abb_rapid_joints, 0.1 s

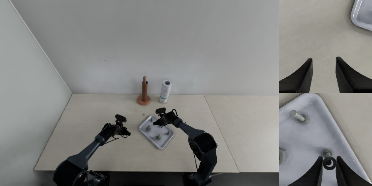R joints 27 108 -69 -3 39 12, 380 -134 80, 31 7 -95, 25 -97 1, 19. L joints -24 82 -48 -1 35 -1, 299 165 135, 41 -18 -89, -40 -92 0, 32. Camera -61 43 952, 66 0 -75, 0 -100 0
T_ROB_R: MoveAbsJ [26.5,108.0,-69.4,-2.6,38.8,12.1], vmax, fine, tool0;
T_ROB_R: g_MoveTo 18.5;
T_ROB_L: MoveAbsJ [-23.8,81.7,-47.7,-0.9,35.0,-0.5], vmax, fine, tool0;
T_ROB_L: g_MoveTo 32.1;

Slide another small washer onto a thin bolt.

T_ROB_R: MoveAbsJ [26.6,107.1,-69.8,-2.5,39.0,12.2], vmax, fine, tool0;
T_ROB_R: g_MoveTo 15.5;
T_ROB_L: g_MoveTo 32.7;
